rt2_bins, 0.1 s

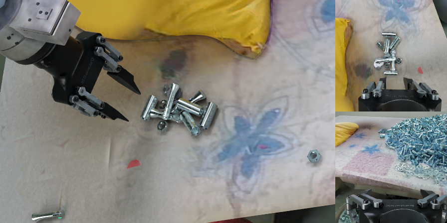R 297 -330 111, 78 23 -58, 26 -96 -3, 103. L 547 274 39, 0 0 -100, -92 40 0, 38. Camera 109 -233 710, 46 49 -74, 4 -84 -54

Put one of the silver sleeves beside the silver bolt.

0 128 128 128 128 128 128 0 129 127 128 128 128 127 161
